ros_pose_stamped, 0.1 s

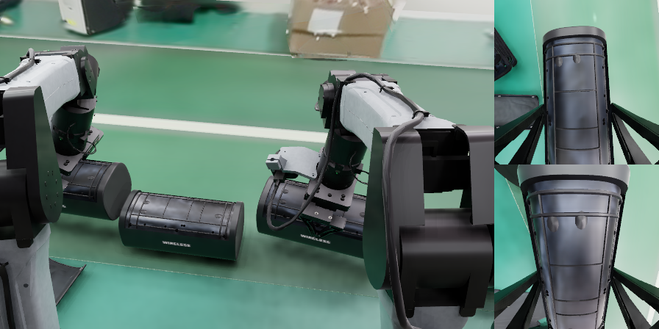R 397 -101 112, 15 10 -98, 97 -18 13, 96. L 406 357 125, 11 42 -90, 99 -11 8, 93. Camera -138 -52 647, 76 11 -64, 14 -99 0
right_pose: {position: {x: 0.3965, y: -0.1012, z: 0.1122}, orientation: {x: 0.763, y: 0.640, z: 0.091, w: 0.011}}
right_gripper: {position: 0.0958}
left_pose: {position: {x: 0.4061, y: 0.3572, z: 0.1249}, orientation: {x: -0.719, y: -0.658, z: -0.189, w: 0.121}}
left_gripper: {position: 0.0930}

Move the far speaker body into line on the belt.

right_pose: {position: {x: 0.3856, y: -0.0902, z: 0.1064}, orientation: {x: 0.720, y: 0.689, z: 0.084, w: -0.032}}
right_gripper: {position: 0.0590}
left_pose: {position: {x: 0.3871, y: 0.3670, z: 0.1188}, orientation: {x: -0.706, y: -0.664, z: -0.193, w: 0.154}}
left_gripper: {position: 0.0587}
